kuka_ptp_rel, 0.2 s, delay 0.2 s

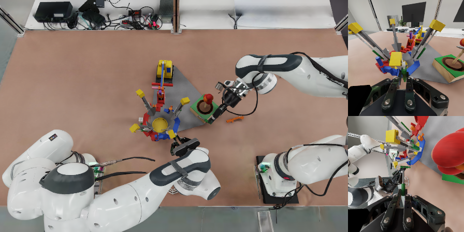R joints 27 -1 4 -147 63 107 -59, 203 -162 205, -61 62 -49, 37 -32 -87, 11. L joints 48 -47 -139 -105 20 107 -130, 133 11 123, 75 41 -52, 47 -88 -3, 14. Camera -83 20 1058, 34 0 -94, 0 -100 0

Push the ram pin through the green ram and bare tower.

R: GRIP(0.2)
L: PTP_REL {A1 0.04, A2 0.11, A3 -0.06, A4 -0.03, A5 0.08, A6 -0.03, A7 -0.05}
L: GRIP(0.0)
